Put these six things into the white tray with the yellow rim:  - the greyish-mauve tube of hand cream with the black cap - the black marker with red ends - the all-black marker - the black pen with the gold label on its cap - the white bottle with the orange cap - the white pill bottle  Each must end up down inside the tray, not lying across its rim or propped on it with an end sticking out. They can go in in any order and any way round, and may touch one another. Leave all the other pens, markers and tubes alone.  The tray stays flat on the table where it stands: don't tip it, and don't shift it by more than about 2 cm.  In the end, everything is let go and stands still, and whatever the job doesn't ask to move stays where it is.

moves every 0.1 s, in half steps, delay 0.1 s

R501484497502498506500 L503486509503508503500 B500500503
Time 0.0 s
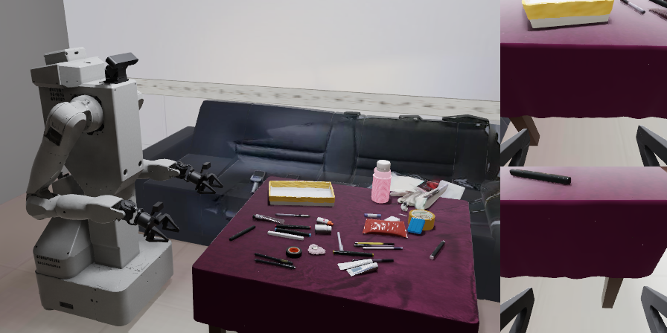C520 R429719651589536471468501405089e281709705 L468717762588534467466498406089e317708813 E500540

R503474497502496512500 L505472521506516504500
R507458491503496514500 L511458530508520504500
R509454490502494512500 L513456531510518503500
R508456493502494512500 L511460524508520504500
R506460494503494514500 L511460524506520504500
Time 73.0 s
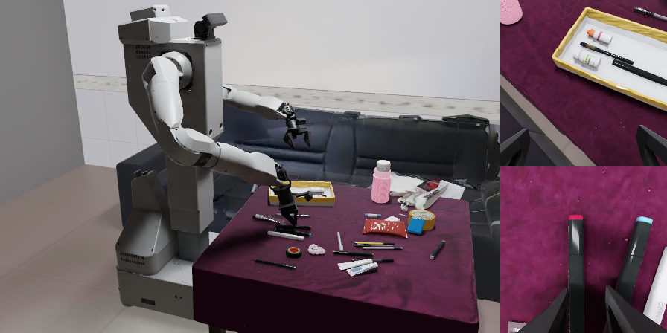C520 R551713664534594496489500401031e447619613 L571674797528565429407500463089e461629890 E500560

R507516502e500516511
R506518498e498518511
R498522501
R499520503
R502516506
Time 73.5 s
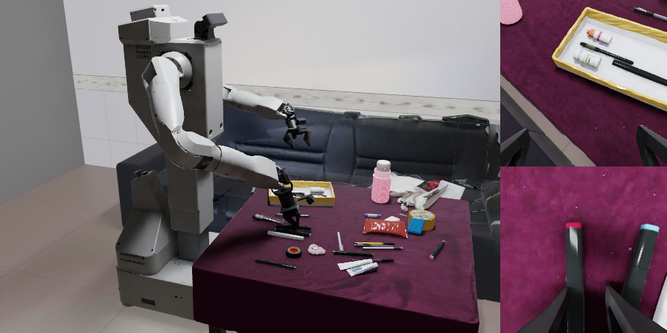C520 R553715663535593496488500401031e448621614 L571674797528565429407500463089e461629890 E500560

R497516503
R491518503
R488522502
R488522502499500504469
R488522502499500504469
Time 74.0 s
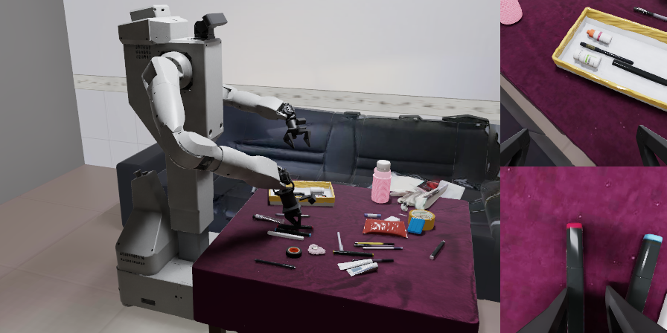C520 R555715665536593498489502401017e449622615 L571674797528565429407500463089e461629890 E500560

R483522495497500503483
R481520490
R480520486
R480520486498502505500
R480520486496502506500
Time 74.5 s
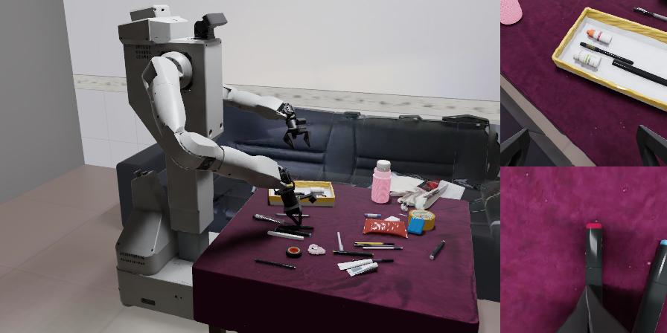C520 R555715667537593498490502401000e450622616 L571674797528565429407500463089e461629890 E500560

R480520486496502506500
R480520486496502506500
R480520486496502506500
R480520486495502504500
R480520486495502504500
R480520486498502505500
R479520488498502505500
R481520488498500505500
R470492487496500506516
R461464491498502505516
R457442492498502505529
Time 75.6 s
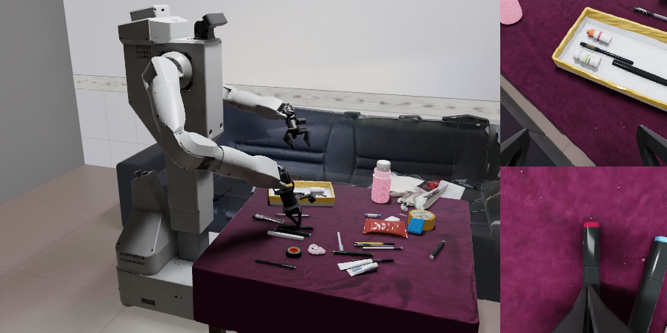C520 R553715665536593496490500401008e449622615 L571674798528565429407500463089e461629890 E500560

R470426500500500500517
R489448500499500498510
R502474499
R502496495
hold
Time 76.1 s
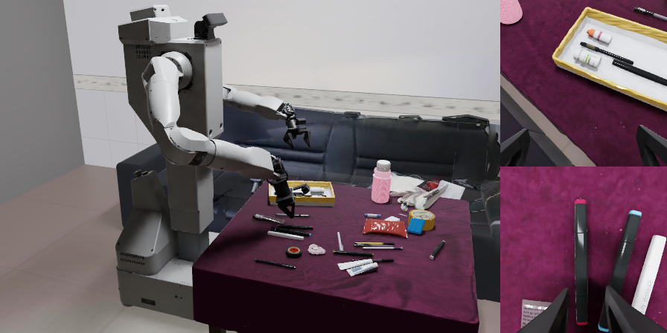C520 R547704664535594495489499401030e444617611 L571674798528565429407500463089e461629890 E500560

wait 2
R512520504502498499500
R522536503
R524540502
R517532507
R511526507
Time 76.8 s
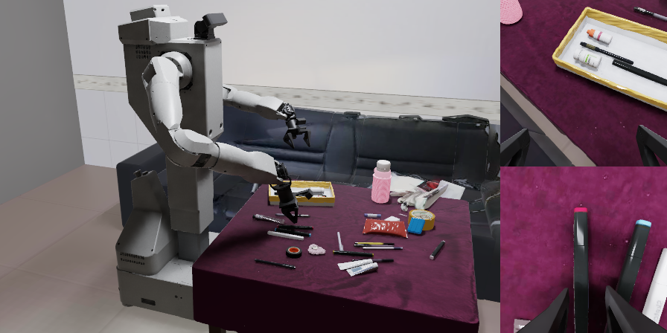C520 R551711664534594496490500401030e447620613 L571674798528565429407500463089e461629890 E500560

R508520504
R504518501
R504516501
R504516501
R503514501
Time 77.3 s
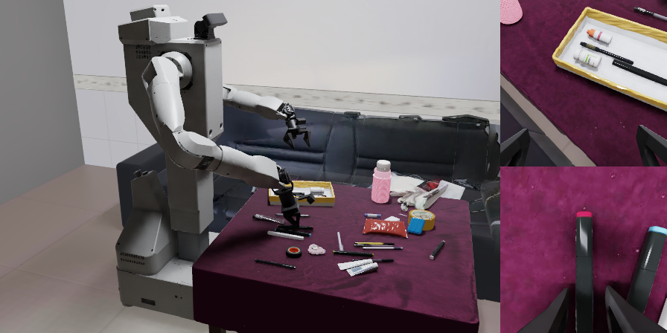C520 R553716664534594496490500401030e449622615 L571674798528565429407500463089e461629890 E500560

R501510502
R501508502
R500508500
R501504502502498499469
R499502503502498499469
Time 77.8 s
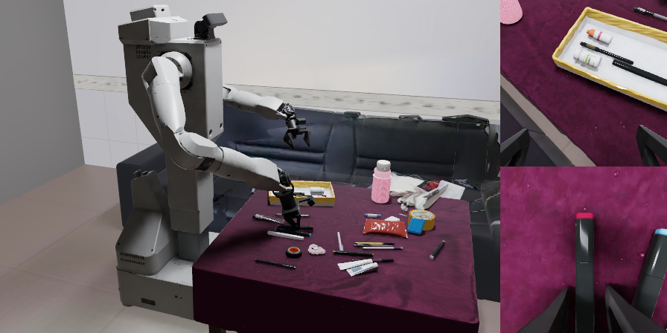C520 R553718665535594497490501400017e449623616 L571674798528565429407500463089e461629890 E500560

R497500499500500500483
R499500498500500500488
R497500499500500500488
R497500499500500500488
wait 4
R498464501
R501430502
R502404523
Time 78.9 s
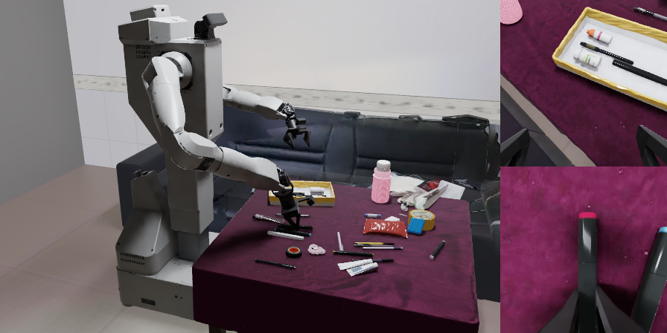C520 R550715667533594498491501400013e449622615 L571674798528565429407500463089e461629890 E500560

R514388535
R518412557502500495490
R511448573
R506466578504498501490
R499482583
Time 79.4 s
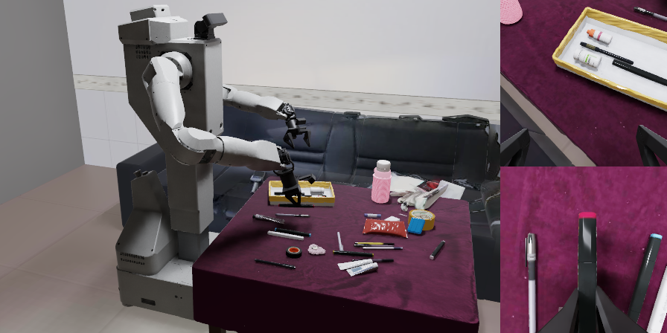C520 R553697677535594497490501401013e452619614 L571674798528565429407500463089e461629890 E500560

R504486585504498499490
R507490587
R503492556e536488513
R503494556504498501490e540484511
R510488560
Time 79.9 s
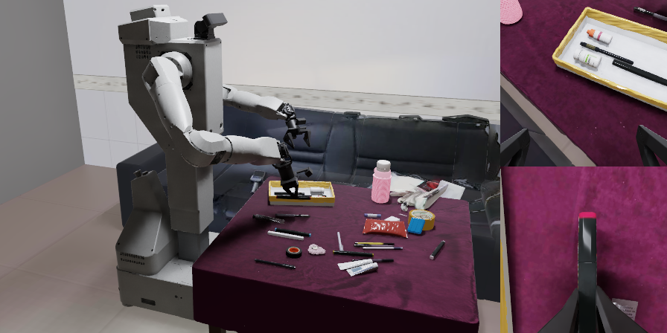C520 R550699696532595502492504400013e461621620 L571674798529565429407500463089e461629890 E500560

R524478568
R513484557
R512484559503498497490
R518480564e557476524
R511488574502498499490
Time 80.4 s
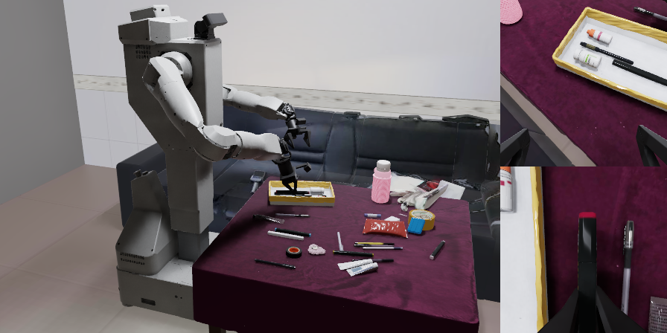C520 R553698708535594501490505401013e471618625 L571674798528565429407500463089e461629890 E500560

R515484554
R520478557
R513486561503502497490
R512490570
R511486556
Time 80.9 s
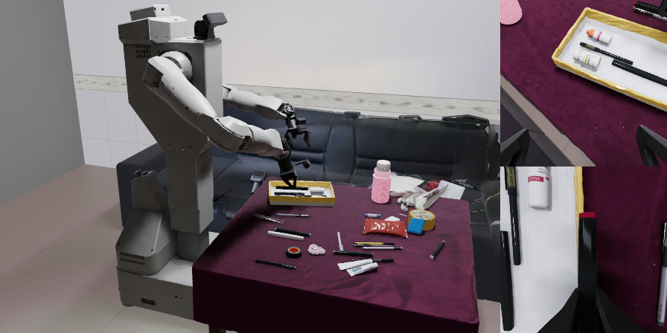C520 R555697722535594503489507401013e483613632 L571674797528565429407500463089e461629890 E500560

R508488559
R512488564503500497490
R514490571
R510490554
R505498557
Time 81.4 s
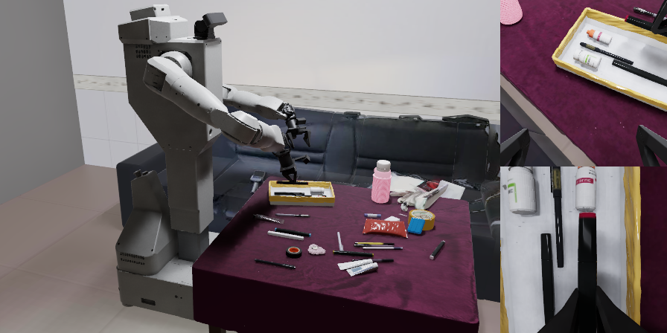C520 R555697738535593504492508401013e494611642 L571674798528565429407500463089e461629890 E500560

R507504561502498499490
R512506570
R503502552
R501514551503498501490
R501534551
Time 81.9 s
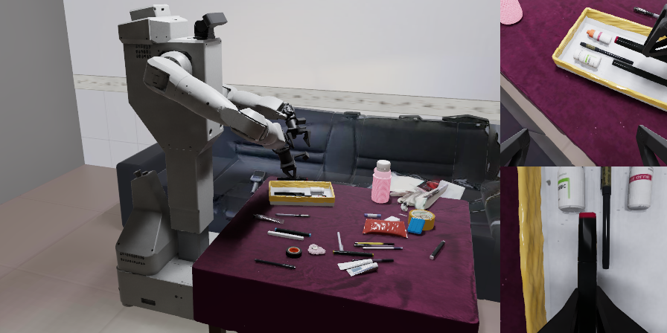C520 R556698752536593507494510401013e500613652 L571674798529565429407500462089e461629890 E500560

R503546546503502501490e492560545
R496532537e487552530
R488534525
R492536507
R504530499e471548508
